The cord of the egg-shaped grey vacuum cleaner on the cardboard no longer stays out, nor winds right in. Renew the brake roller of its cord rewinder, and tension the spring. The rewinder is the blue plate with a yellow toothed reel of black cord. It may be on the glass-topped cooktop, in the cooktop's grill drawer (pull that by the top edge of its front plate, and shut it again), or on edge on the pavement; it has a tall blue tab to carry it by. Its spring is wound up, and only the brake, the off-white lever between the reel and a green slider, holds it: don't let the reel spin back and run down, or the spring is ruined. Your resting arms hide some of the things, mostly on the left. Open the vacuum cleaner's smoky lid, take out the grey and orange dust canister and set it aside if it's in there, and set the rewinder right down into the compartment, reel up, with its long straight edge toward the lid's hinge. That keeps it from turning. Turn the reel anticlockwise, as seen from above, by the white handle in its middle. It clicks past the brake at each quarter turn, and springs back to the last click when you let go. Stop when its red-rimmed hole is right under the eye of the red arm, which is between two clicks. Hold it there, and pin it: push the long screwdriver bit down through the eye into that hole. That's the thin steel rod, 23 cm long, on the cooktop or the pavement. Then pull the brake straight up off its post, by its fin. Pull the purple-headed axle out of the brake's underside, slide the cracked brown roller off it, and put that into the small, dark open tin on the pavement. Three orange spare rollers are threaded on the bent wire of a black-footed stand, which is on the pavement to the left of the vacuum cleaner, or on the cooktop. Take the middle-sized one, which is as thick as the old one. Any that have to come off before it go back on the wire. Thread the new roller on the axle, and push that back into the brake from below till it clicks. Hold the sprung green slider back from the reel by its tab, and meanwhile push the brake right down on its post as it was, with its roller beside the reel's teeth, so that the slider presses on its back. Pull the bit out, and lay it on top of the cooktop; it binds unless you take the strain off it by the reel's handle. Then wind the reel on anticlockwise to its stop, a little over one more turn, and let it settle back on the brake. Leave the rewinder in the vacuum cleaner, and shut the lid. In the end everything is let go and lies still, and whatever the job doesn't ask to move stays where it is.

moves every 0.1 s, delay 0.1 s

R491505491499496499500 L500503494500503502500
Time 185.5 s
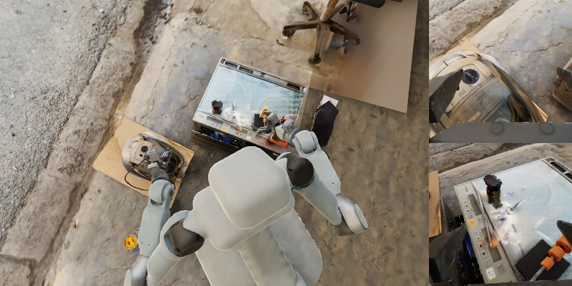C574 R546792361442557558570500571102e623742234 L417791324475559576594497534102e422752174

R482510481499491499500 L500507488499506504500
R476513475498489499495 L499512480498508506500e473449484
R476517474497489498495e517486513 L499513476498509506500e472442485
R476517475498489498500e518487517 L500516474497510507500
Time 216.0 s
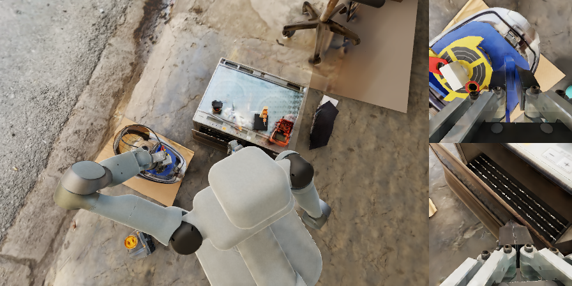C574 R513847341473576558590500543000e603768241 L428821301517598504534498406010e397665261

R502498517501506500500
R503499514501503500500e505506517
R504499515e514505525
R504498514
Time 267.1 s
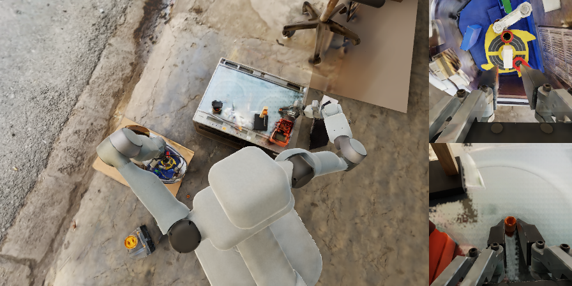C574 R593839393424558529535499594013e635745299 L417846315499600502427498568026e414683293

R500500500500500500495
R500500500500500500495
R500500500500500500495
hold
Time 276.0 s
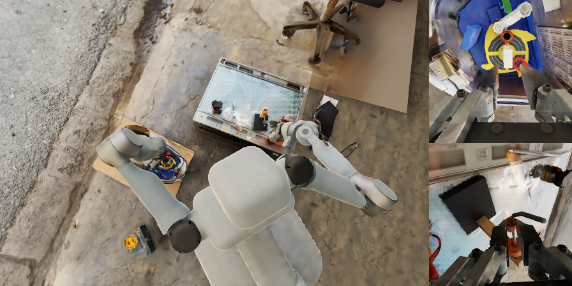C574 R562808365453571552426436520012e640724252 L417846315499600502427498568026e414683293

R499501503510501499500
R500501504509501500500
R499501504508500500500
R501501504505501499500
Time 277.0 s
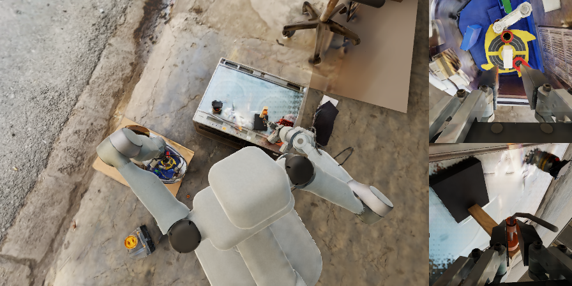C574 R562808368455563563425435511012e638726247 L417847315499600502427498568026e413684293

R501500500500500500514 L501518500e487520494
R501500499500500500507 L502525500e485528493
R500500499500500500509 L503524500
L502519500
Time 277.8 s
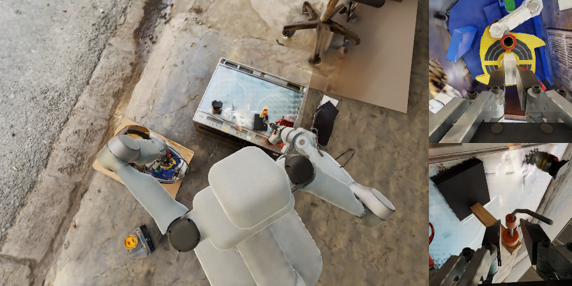C574 R565803363454563563425435511024e636721241 L417857315499600502427497568012e408695290

R511485485
R508488486499501502500
R507485481498503506500 L501500500500501499505e493504493
R505490479495506510500 L501500500e492504492
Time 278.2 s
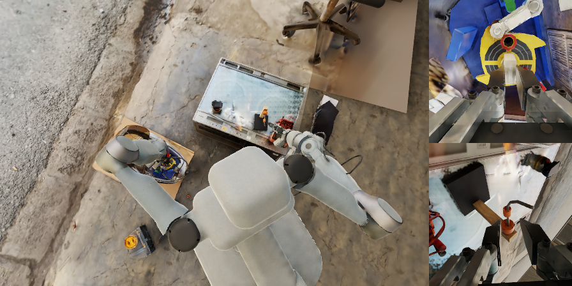C574 R569798357453562563428432513024e633714233 L417857315499600502427498569012e407695289

R499496481493509513500 L502500500
R496498483492509514500 L501500500
R494498482492509515500
R494499483492509514500
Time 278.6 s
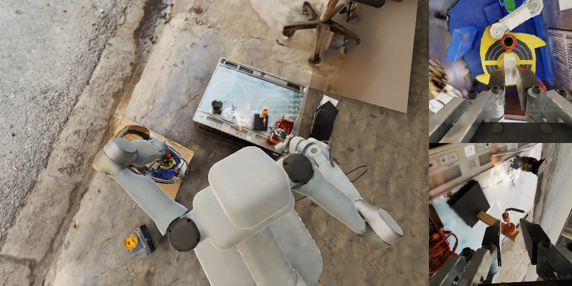C574 R567797349448558563449420532024e628709225 L417857315499600502427498568012e405696288

R493501484491509514500
R491501486490509514500e498491497 Le494504494
R490502487490509514500e501491500 Le494504494
R488504489489509513500
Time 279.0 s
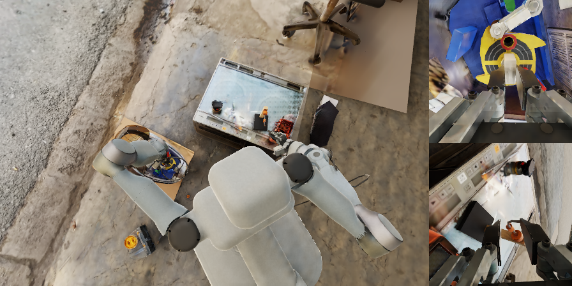C574 R564797344445556562469417547024e626707223 L417857315500600502427498569012e404696287

R486504492489509513500
R484503494489508513500
R483504496488508513500
R483505497488508513495
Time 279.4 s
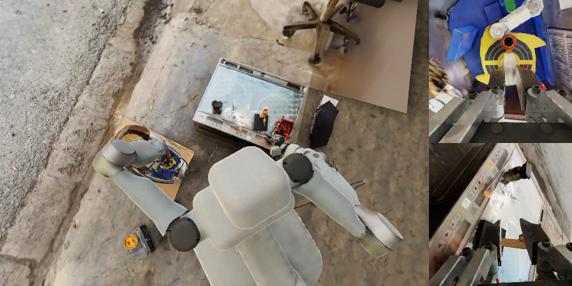C574 R557800341442556560495425566023e627709224 L417857315500600502427498569012e404697286

R482504498489508513495
R481507501488508512495e507512511
R481509503488508511500e508517513
R479510508488508511500 Le496503496
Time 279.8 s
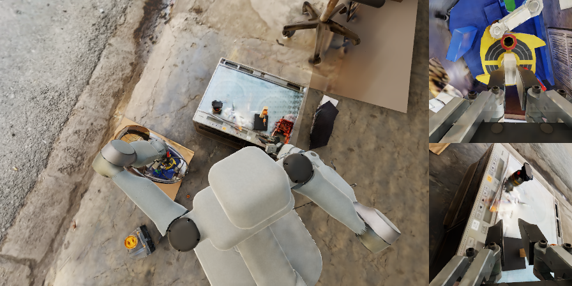C574 R550803341440556557516439577018e629716228 L417857315500600502427498569012e403697286

R479512511487509511500 Le496503496
R478514517487509510500
R477516520487509510500
R475516522487509510500
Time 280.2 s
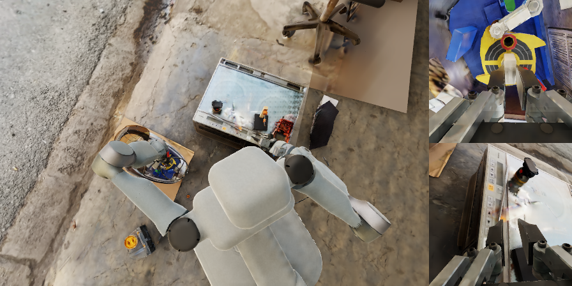C574 R542809346440558554533456584018e630727234 L417857315500600502427498569012e403697285

R477516522488508509500
R485509515493505505500
R488508513494504504500
R487509512492505505500
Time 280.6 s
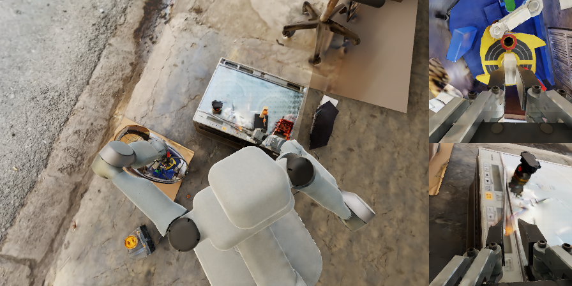C574 R535814352439560552545472585018e628741241 L417857315500600502427498569012e403697285

R488508513494505505500
R490507510495503504500
R495506506496502502500
R496504505497502502500
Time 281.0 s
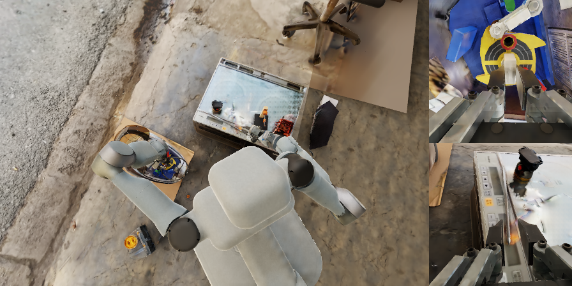C574 R531817356439561550550481584018e626749245 L417857315500600502427498569012e403697285

R495504504497502502500
R496505504497502502500
R496504504498502502500
R497504504498502501500
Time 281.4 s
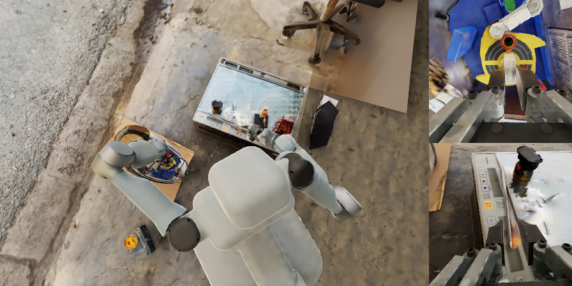C574 R529818357438561550553486584018e624752247 L417857315500600502427498569012e403697285

R496504504497502501500
R497503504498502502500
R498502503
hold
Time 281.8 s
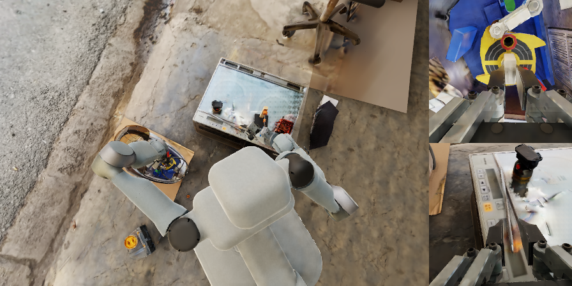C574 R528819358438561549555489583018e623754248 L417857315500600502427498569012e403697285

hold
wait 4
R497503503
R493507506
R485514512
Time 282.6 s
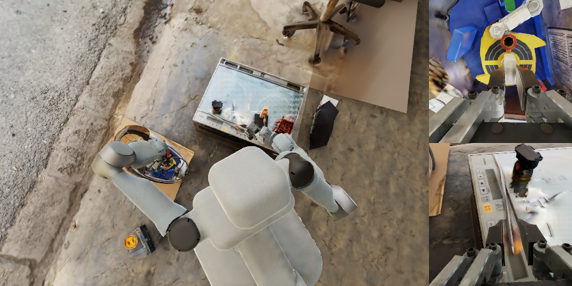C574 R525821360438561550556489582018e621758250 L417857315500600502427498569012e403697285

R479519516
R486512511
R486513511
R483517514
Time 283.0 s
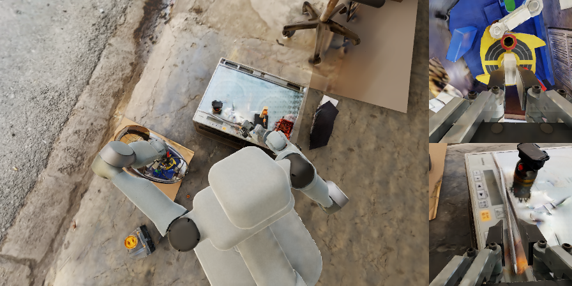C574 R518827365438561550555489583018e617764256 L417857315500600502427498569012e403697285

R485514512
R488512510e494510516
R489513509e494509515
R490512508
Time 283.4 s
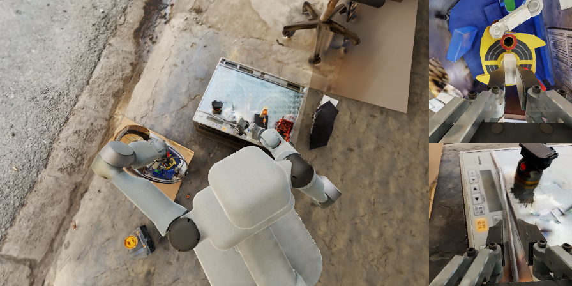C574 R513832369438561550555489583018e614769261 L417857315500600502427498569012e403697285

R493509506
R496508504
R497509502
R498508502
